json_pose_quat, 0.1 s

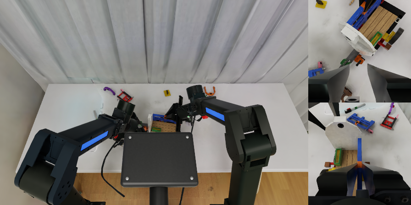R 393 -37 120, 11 70 -71, 99 -15 0, 8. L 341 72 119, 32 -39 -86, -86 -50 -10, 32. Camera 21 13 852, 52 1 -85, 2 -100 0
{"right": {"position": [0.393, -0.037, 0.120], "rotation": [0.249, -0.699, -0.604, -0.290], "gripper": 0.008}, "left": {"position": [0.341, 0.072, 0.119], "rotation": [0.088, 0.830, -0.493, 0.246], "gripper": 0.032}}

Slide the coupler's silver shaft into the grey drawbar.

{"right": {"rotation": [0.248, -0.700, -0.604, -0.290], "gripper": 0.000}, "left": {"position": [0.345, 0.102, 0.123], "rotation": [-0.009, 0.771, -0.582, 0.256], "gripper": 0.033}}
